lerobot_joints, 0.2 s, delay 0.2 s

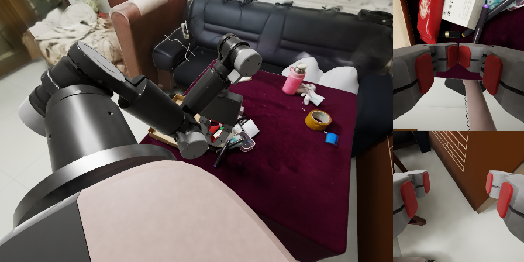R joints -108 91 -112 111 -28 -49 -154, 538 -418 40, 75 -1 -66, -1 -100 1, 106. L joints -121 -100 98 -102 2 137 -44, 347 414 107, -6 -4 -100, 52 -85 0, 10. Torso joints 118. Base. Head 58 52. Camera 42 66 776, 33 52 -79, 85 -53 0
{"right_j1.pos": -108.4, "right_j2.pos": 91.0, "right_j3.pos": -111.6, "right_j4.pos": 110.8, "right_j5.pos": -28.1, "right_j6.pos": -49.1, "right_j7.pos": -154.3, "right_grip.pos": 100, "left_j1.pos": -121.2, "left_j2.pos": -100.4, "left_j3.pos": 97.8, "left_j4.pos": -102.0, "left_j5.pos": 2.2, "left_j6.pos": 137.3, "left_j7.pos": -43.9, "left_grip.pos": 10, "t1.pos": 118.2, "forward.pos": 0.0, "left.pos": 0.0, "turn_left.pos": 0.0, "pan.pos": 58.0, "tilt.pos": 51.9}

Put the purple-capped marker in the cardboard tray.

{"right_j1.pos": -108.4, "right_j2.pos": 91.0, "right_j3.pos": -111.6, "right_j4.pos": 110.8, "right_j5.pos": -28.1, "right_j6.pos": -49.1, "right_j7.pos": -154.3, "right_grip.pos": 100, "left_j1.pos": -113.0, "left_j2.pos": -103.9, "left_j3.pos": 106.5, "left_j4.pos": -110.9, "left_j5.pos": 9.7, "left_j6.pos": 135.6, "left_j7.pos": -45.2, "left_grip.pos": 34, "t1.pos": 118.2, "forward.pos": -0.2, "left.pos": -0.1, "turn_left.pos": 0.0, "pan.pos": 57.9, "tilt.pos": 51.9}
